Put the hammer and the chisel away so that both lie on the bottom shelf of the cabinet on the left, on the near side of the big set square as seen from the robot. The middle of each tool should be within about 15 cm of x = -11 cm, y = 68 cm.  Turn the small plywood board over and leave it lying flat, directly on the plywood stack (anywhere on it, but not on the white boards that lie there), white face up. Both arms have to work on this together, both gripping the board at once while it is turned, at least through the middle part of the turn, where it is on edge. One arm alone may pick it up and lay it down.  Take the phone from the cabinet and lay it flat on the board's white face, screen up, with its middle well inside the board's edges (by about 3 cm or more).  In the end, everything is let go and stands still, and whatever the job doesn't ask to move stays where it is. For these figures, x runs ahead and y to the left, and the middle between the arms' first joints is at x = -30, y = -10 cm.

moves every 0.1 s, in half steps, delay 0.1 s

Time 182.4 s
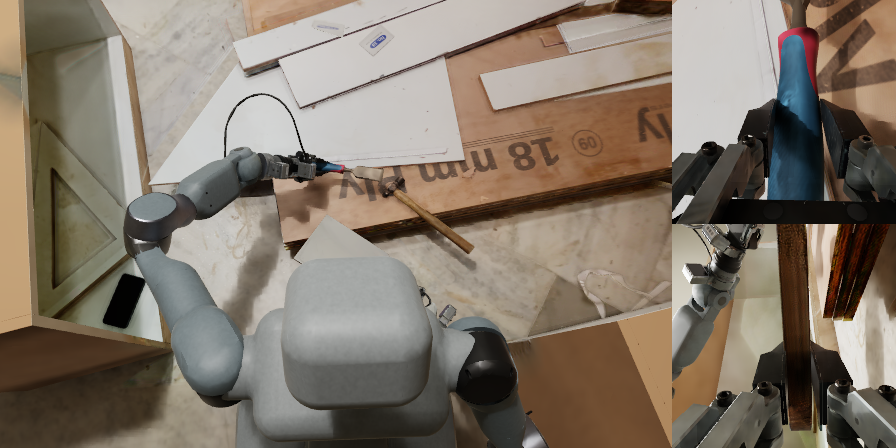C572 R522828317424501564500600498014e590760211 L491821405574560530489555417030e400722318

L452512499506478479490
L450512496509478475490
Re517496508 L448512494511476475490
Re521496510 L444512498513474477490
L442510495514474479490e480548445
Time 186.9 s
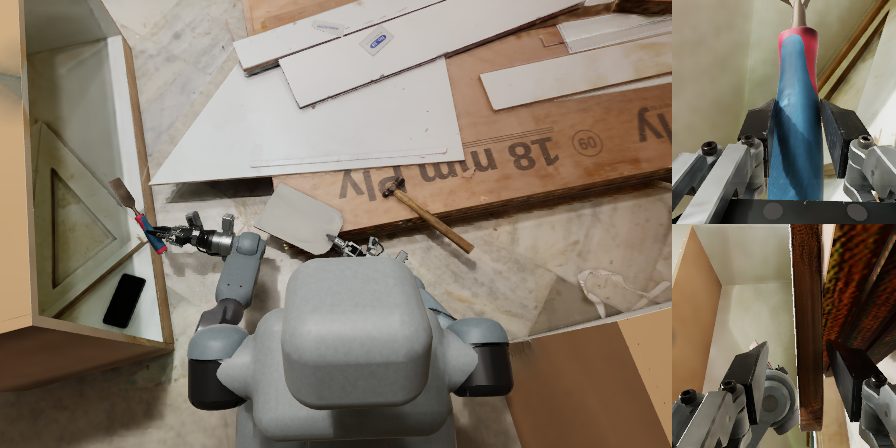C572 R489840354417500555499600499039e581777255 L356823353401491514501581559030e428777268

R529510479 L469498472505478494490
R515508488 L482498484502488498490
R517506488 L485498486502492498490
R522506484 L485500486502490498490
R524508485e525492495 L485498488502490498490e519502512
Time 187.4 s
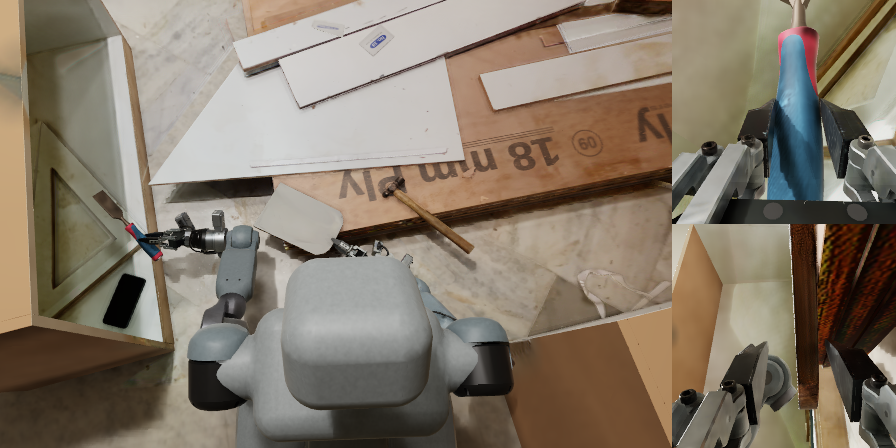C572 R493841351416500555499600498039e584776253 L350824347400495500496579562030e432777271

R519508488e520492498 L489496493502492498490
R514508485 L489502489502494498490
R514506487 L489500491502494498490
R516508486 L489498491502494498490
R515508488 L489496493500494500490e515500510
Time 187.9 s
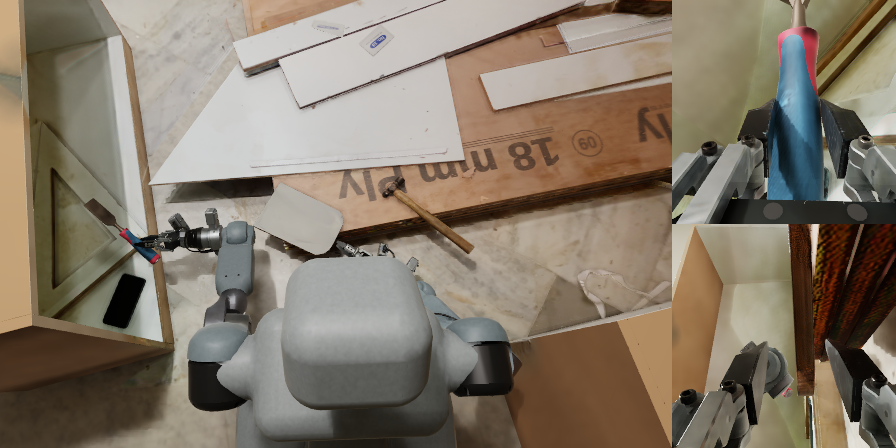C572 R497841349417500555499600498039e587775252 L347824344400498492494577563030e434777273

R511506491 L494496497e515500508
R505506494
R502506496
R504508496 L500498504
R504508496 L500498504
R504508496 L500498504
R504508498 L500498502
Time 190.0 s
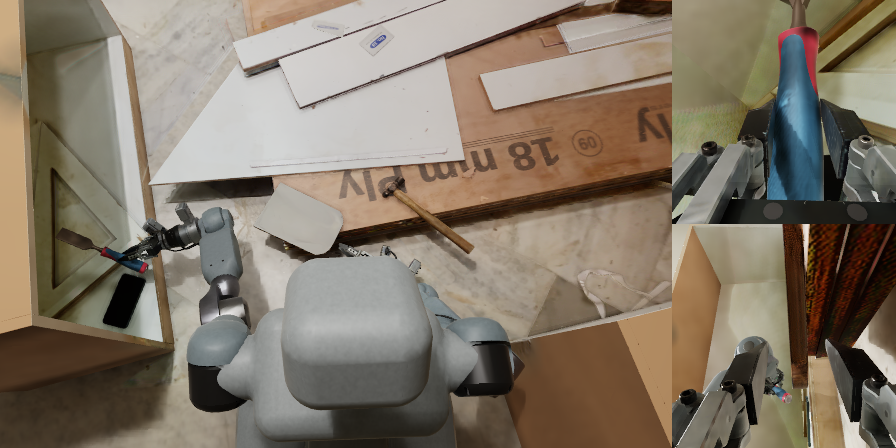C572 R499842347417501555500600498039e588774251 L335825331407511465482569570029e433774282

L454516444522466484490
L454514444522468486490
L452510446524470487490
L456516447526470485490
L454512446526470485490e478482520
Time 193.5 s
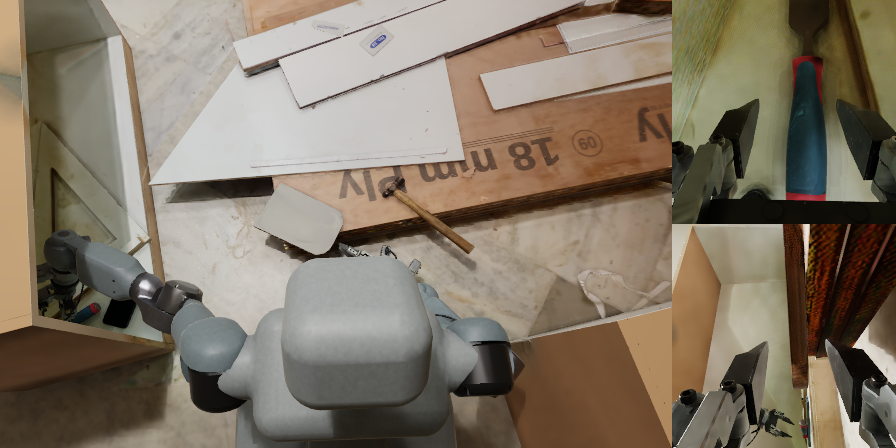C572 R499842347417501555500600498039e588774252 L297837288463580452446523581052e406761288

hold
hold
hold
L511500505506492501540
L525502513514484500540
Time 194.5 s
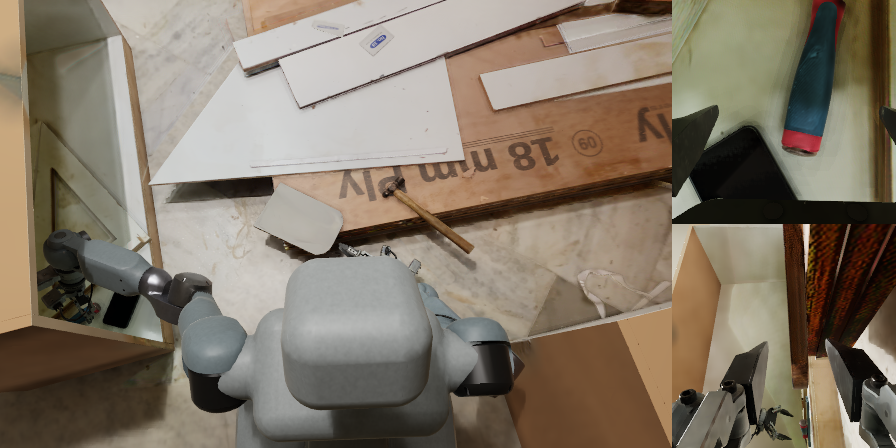C572 R499842347417501555500600498039e588774252 L308838293474588460429510570101e413761294

L549502528522468499500
L549500526521468496500
L552500524521468496500
L548500524519472496500e527476547
L540500519514476498500e523470547
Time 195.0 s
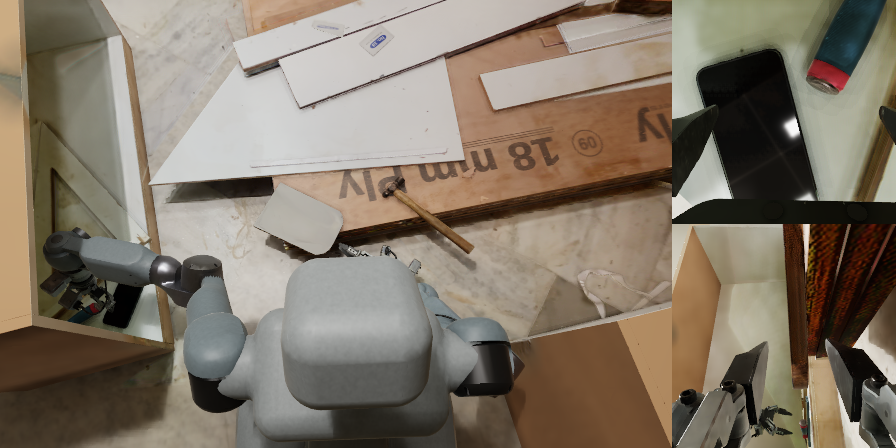C572 R499842347417501555500600498039e588774252 L320839299486595471413502549101e420758303

L532500522512480497500
L519500510506488499500
L515500506506490499500
L517500508506490497500e505472531
L517500506504490496500e502466534
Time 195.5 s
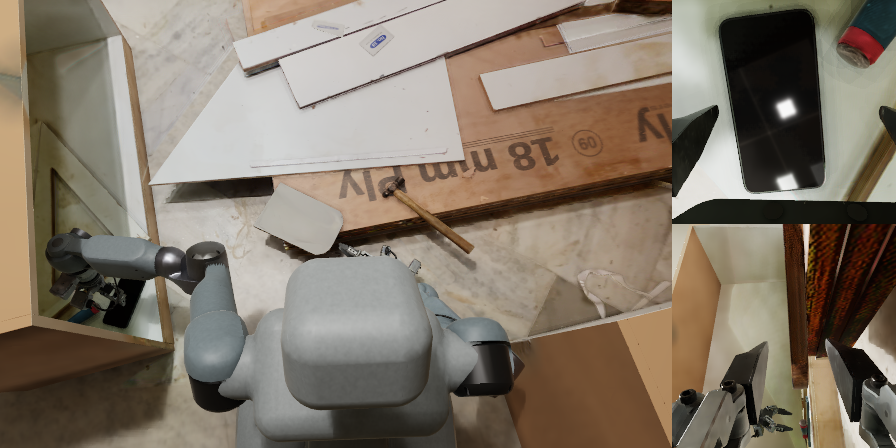C572 R499842347417501555500600498039e588774252 L327840302491597477407500537101e423754310

L516500516506492497500
L515500508506492499500
L513500506506492499500
L513500506504490498500e501470526
L510498503502494498500e497466528
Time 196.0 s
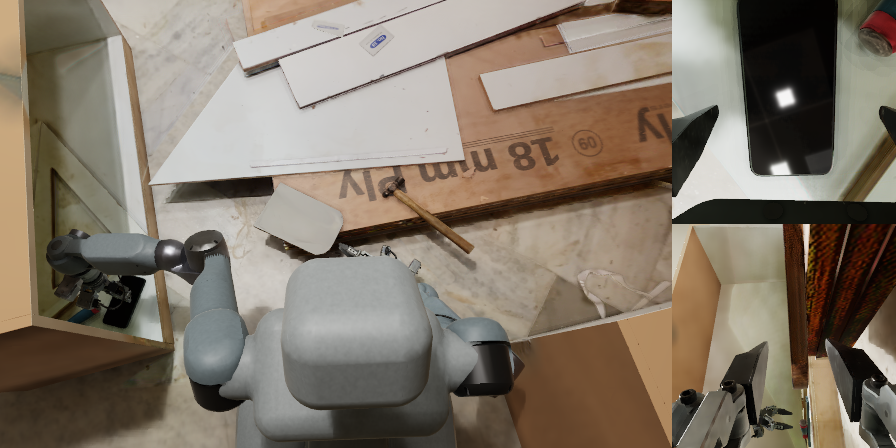C572 R499842347417501555500600498039e588774252 L330840304494598481405500530101e424749315

L505500509
hold
hold
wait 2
R504494498511504493500 L500518500
R508488497519508488500 L502538502
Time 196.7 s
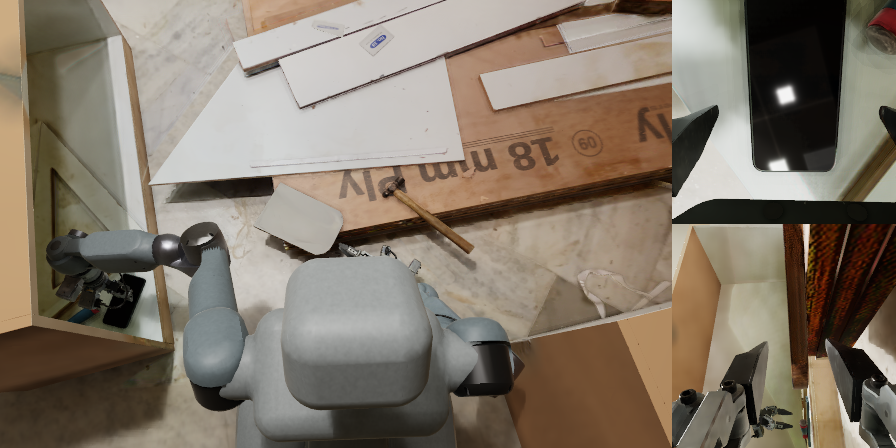C572 R499842348417501556501600499039e588774251 L331840305495598482404500528101e423746317

R511480491526510487500 L504554498
R513476491530512485500 L502556496500498500500
R515476492532514484500 L501546494e485502492
R513476493534512484500 L503536494e486496496
R513474493534510484500 L504520502500500498460
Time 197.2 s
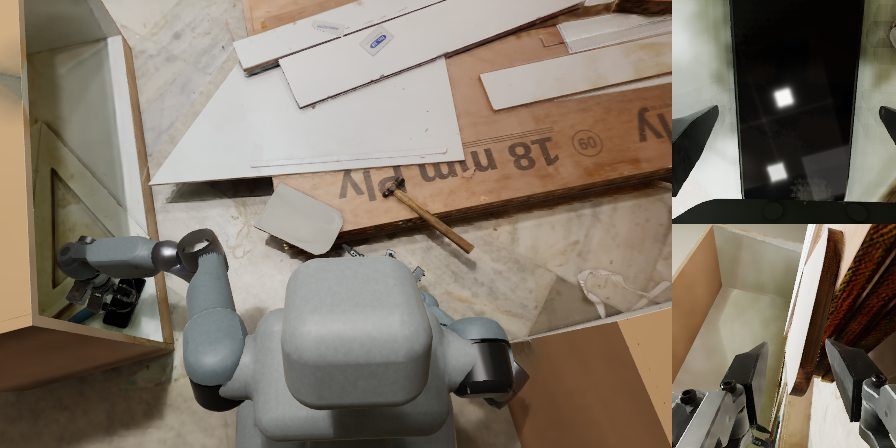C572 R502838346423497564516596523039e589773245 L331851304494598481404500527101e421748315

R513474495534510484500 L504510500500500498460
R513476493534510486500 L500504498500500500469
R513476493534508486500 L500504498500500500481
R515480494534506484500 L500492498500500500481
R517482496534506484500 L500482498500500500481
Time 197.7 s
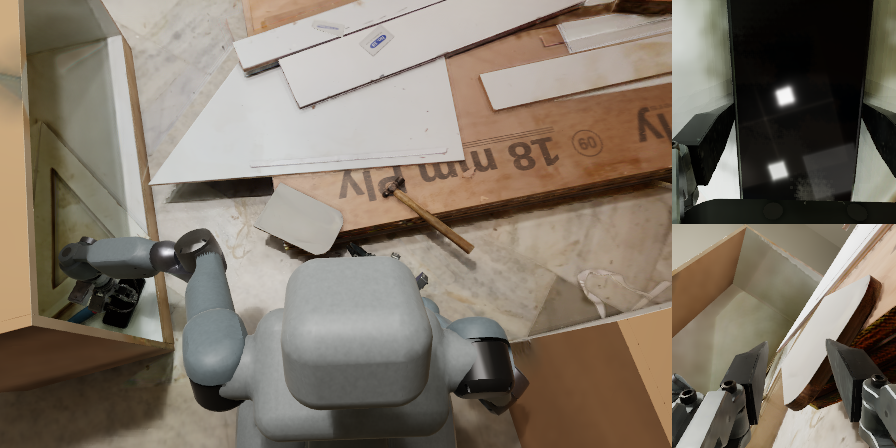C572 R506831345427488567532580550039e589773242 L331853304495598482404500527080e421747315

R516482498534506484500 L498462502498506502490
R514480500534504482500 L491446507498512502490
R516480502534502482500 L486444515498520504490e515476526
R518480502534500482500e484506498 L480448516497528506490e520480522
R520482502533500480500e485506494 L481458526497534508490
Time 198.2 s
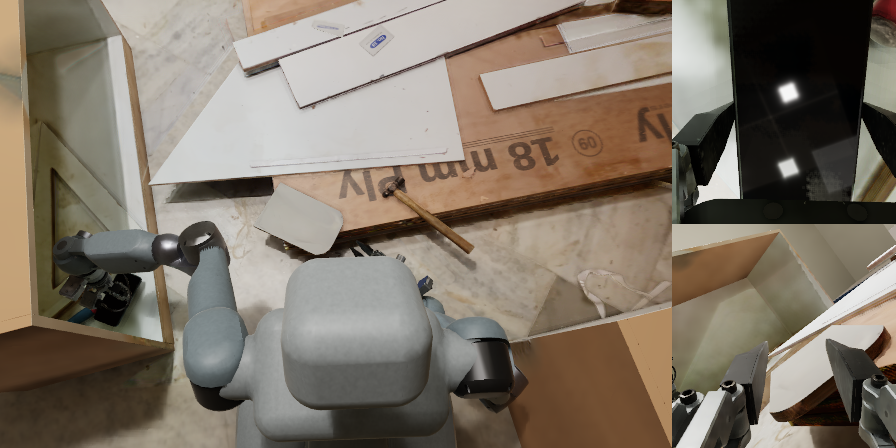C572 R510826343426479564545555571039e588773244 L330843306492598481408500539077e423745318

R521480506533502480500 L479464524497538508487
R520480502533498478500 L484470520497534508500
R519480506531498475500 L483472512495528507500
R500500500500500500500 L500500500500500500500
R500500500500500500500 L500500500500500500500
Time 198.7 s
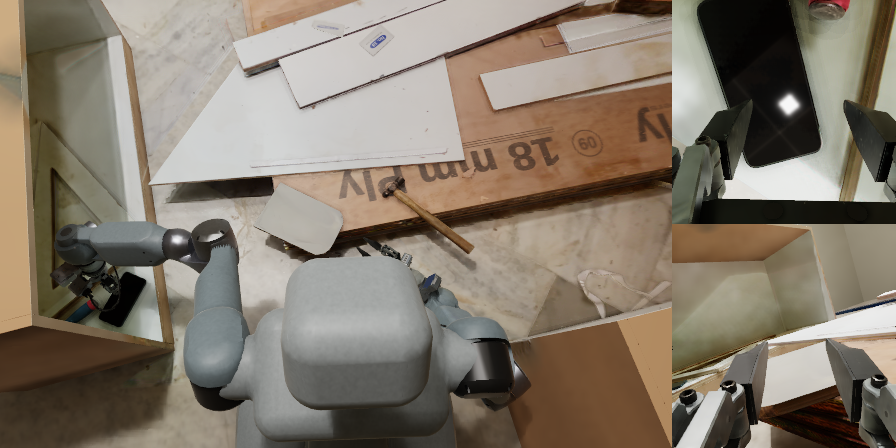C572 R514823344422477558552528581039e589773244 L326836311482597483421496561061e429745320

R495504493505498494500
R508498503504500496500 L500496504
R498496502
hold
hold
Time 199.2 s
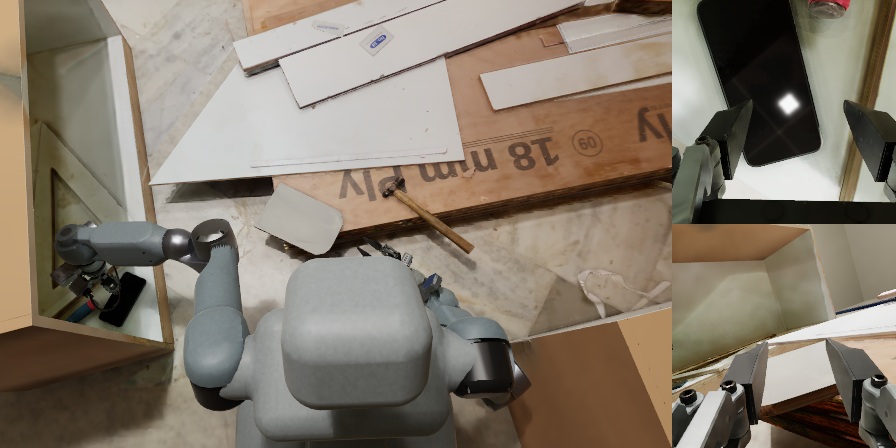C572 R514823344421477557551527582039e589773244 L326836311482597483422496562061e429745320

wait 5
L503502494500492498540
L506506487500484496540
L510510483503480494531
L512512487505480494512
L511510489503482494500
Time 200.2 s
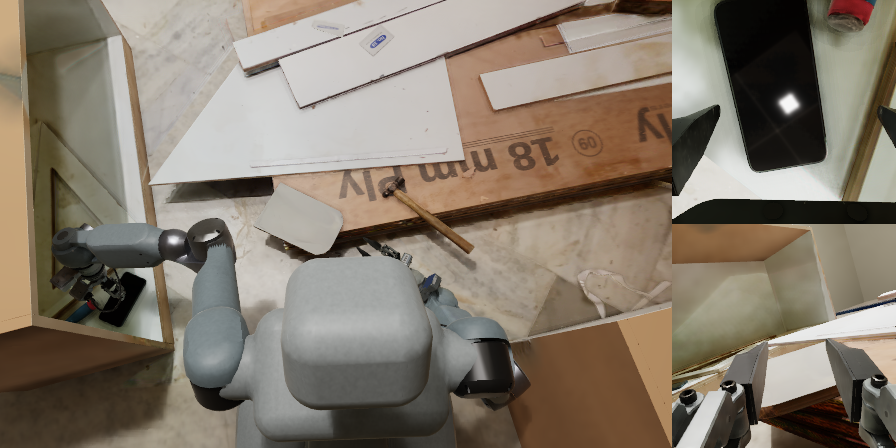C572 R514823344421477557551526582039e589773244 L327837308486597482416498554100e427744320

L509508491502486496500
L509506495502486496500
L509506491502486496500e485480508
L507506493504486496500e481476510
L508506499504490496500
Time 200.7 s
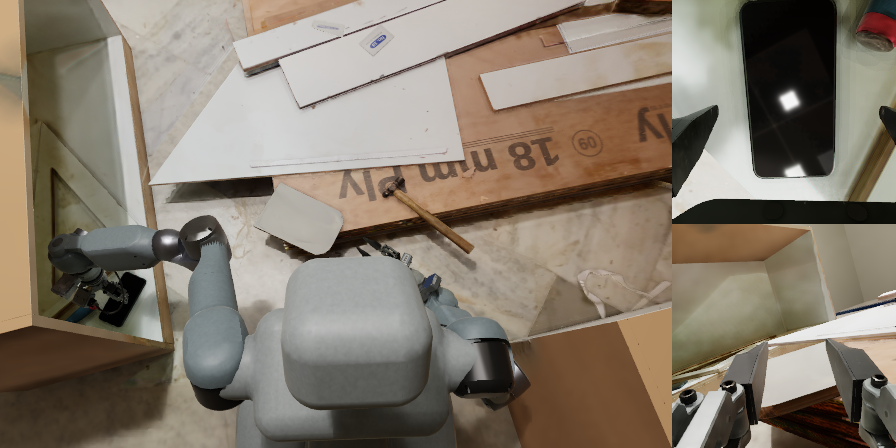C572 R514823344421477557551526582039e589773244 L329839305491598481410500543101e424742320

L504502500
hold
hold
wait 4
L502518504
L505536509
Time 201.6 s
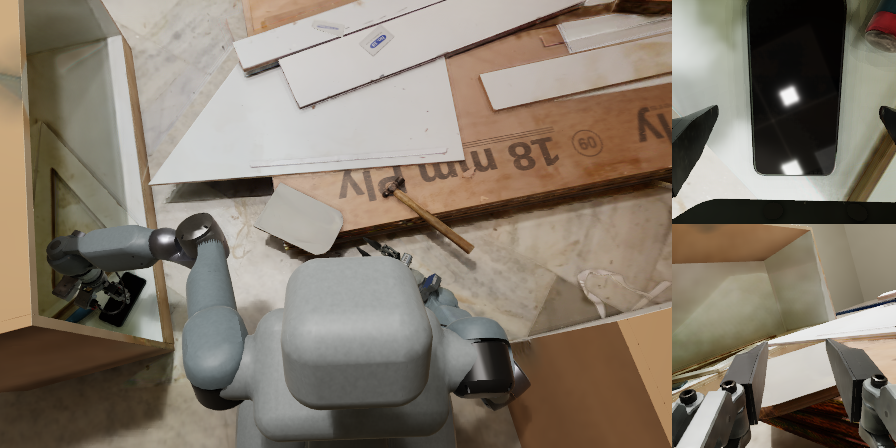C572 R514823344421477557551526582039e589773244 L330840305493598482408500540101e423741321

L505550509500500498500
L502554504
L498548498
L500540496
L498526496
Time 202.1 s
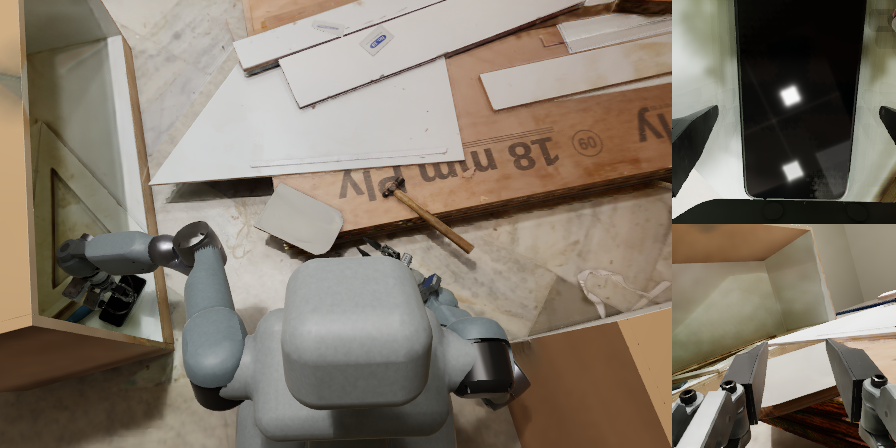C572 R514823344421477557551526582039e589773244 L330851306493598482408501539101e420744317

L498516498
L500508500502498500460
L500504500502498500460
L498502498500500502468
L498502498500500502481
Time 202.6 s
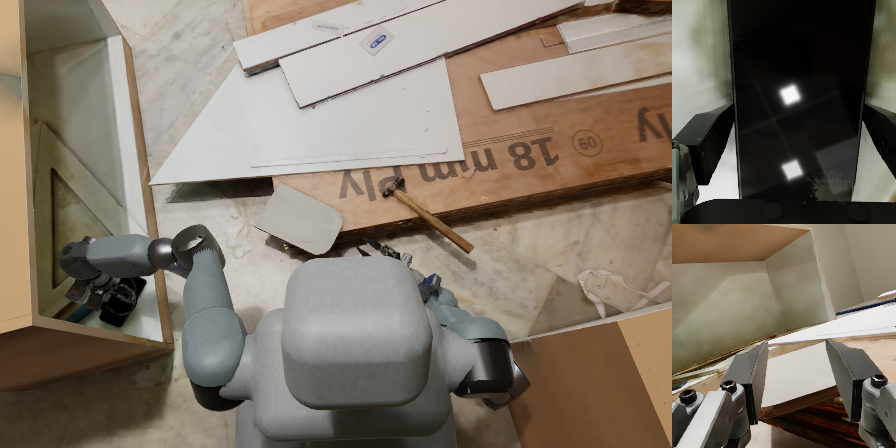C572 R514823344421477557551526582039e589773244 L330854305494598483408501539080e419745316

L498502498500500502481
L498502498500500500481
L498496498
L500492500
L500478500
L500464502
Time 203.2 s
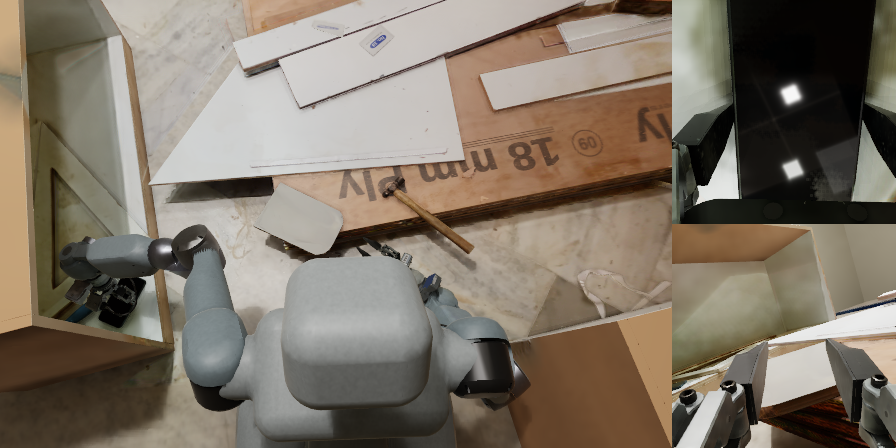C572 R514823344421477557551526582039e589773244 L330853305494598483408501539080e420745316

L493454505500508502490
L489450507500514504490
L486454513500522504490
L482458516500530504490
L482462520499534506490
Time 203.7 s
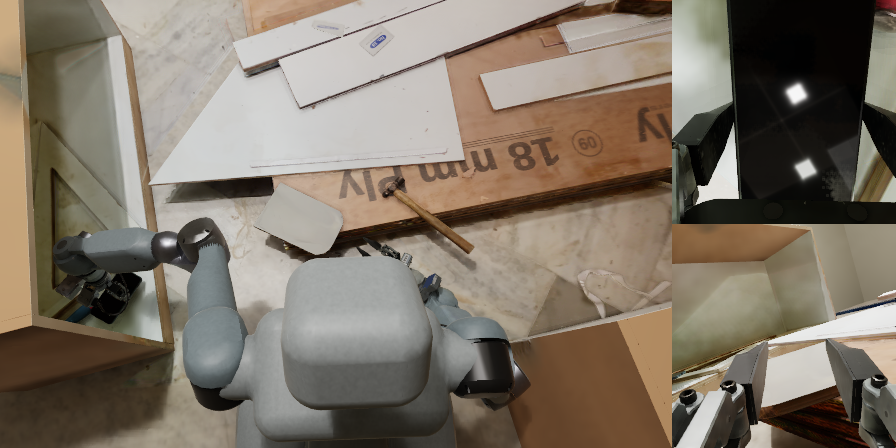C572 R514823344421477557551526582039e589773244 L329843307490598484414500551080e423743319

L479462522499536508490
L480464520499536506490
L478464516499536506490
L483476508500522504490
L494488499498506502490
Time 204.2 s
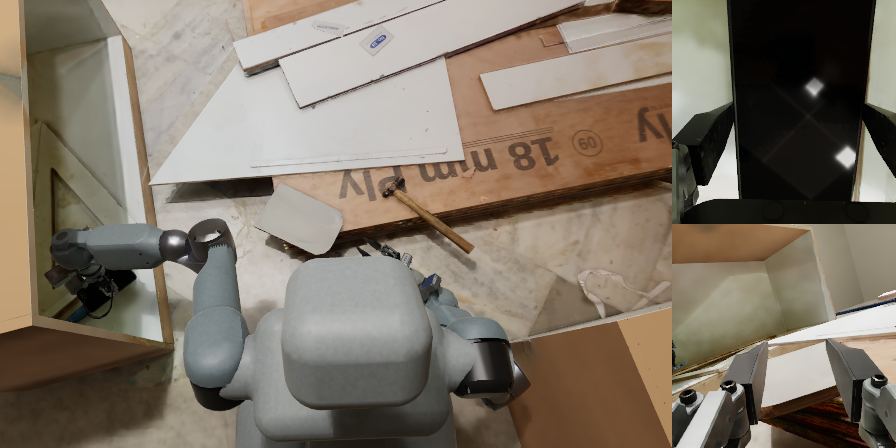C572 R514823344421477557551526582039e589773244 L325836313482598489433496574080e428745320

L498494498
L498496498
L498496500
L498496500
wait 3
L506496519495510506490
L514496538491520509490
L526498557489530511490
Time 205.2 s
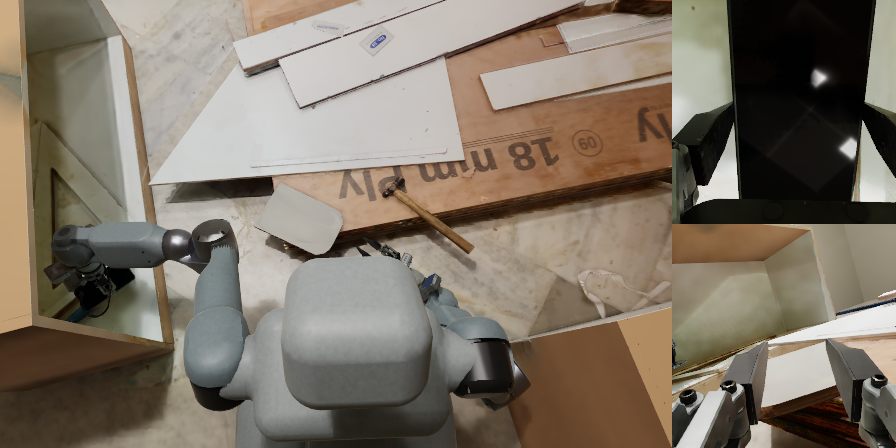C572 R514823344421477557551526582039e589773244 L325834315478597487438497578080e431746319

Re472508481 L526494557485532512490
Re466510478 L527492559484534514490
R506500503 L529492564486534515490
R504502498 L529494562488534517490
L529492562490536517490e550568433
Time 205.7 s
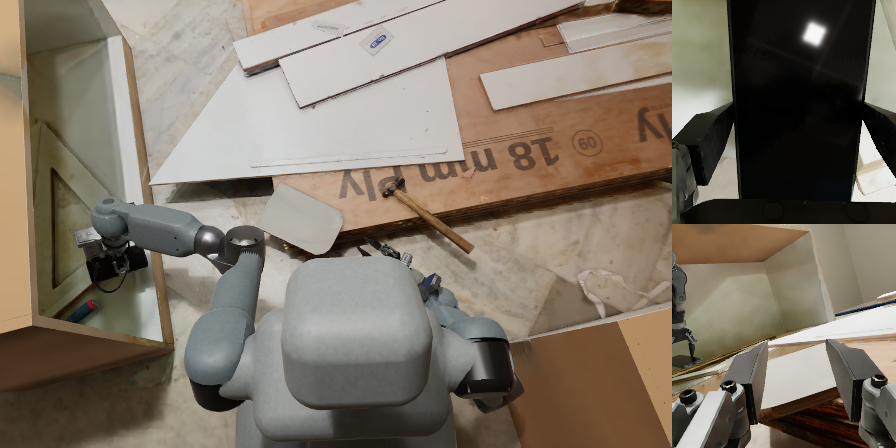C572 R514823344421477557552526582039e585774242 L332833331463592484463501593080e446753316

Re476506485 L534492558490536517490e523602384
Re472508485 L529490548488536521490
L528488552489536523490
L534488558494536521490
L538490557494536519490e497542417
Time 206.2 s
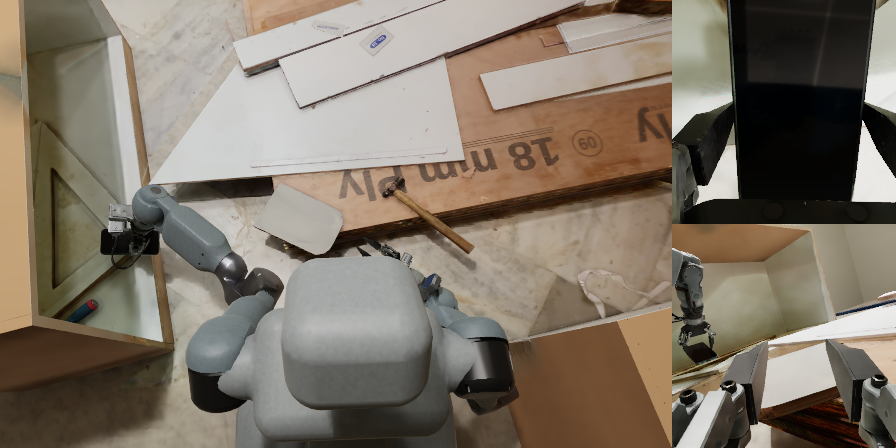C572 R514823344421477557551526582039e583775241 L341831347445583492492504600080e452770295

L542492555496536520490
L540488553498534520490
L546490554500534516490
Re487502492 L546488552502534516490e478522429
Re487502492 L549488550504532517490e468520426
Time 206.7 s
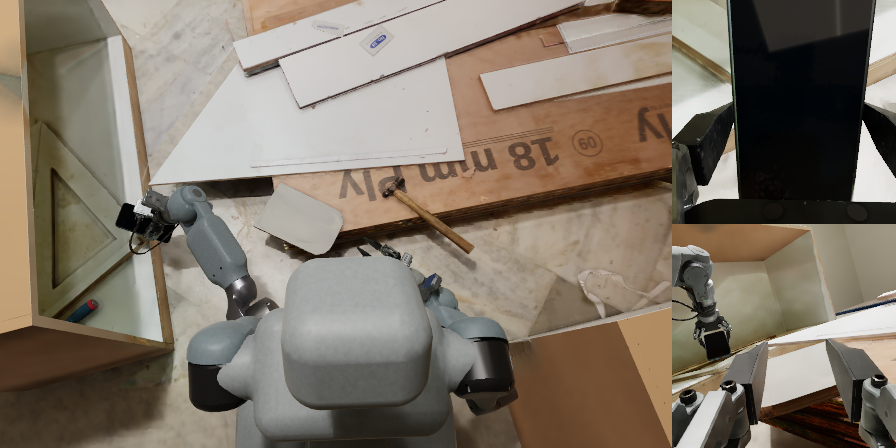C572 R514823344421477557551526582039e582775241 L352829362433574510522507597080e452777278

R502498502502500498500 L549488546504532517490
R502500500505498494500 L557490549505532513490
R506498503512496487500 L556488543505530511490e464508444
R507496505516496482500 L556488541507528511490e450504442
R511492509521494476500 L558488535507528511490
